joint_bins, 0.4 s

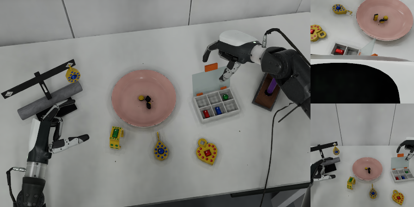R joints -57 -44 52 32 1 -2 32, 576 -196 126, -29 64 -71, 91 42 1, 66, tips -63 109 176, -56 197 166, -41 122 106, -58 127 97, -85 124 93. L joints -2 24 0 -4 -7 -3 -11, 453 206 155, 27 -96 -8, 92 24 30, 88, tips -4 97 189, -5 208 179, 5 124 115, 23 129 113, 45 130 116. Camera -3 63 1093, 45 -7 -89, -14 -99 0

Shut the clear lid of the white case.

145 106 124 75 132 154 123 192 128 128 128 128 128 128 128 128 128 128 128 128 128 128 128 122 141 111 128 161 117 121 240 128 128 128 128 128 128 128 128 128 128 128 128 128 128 128
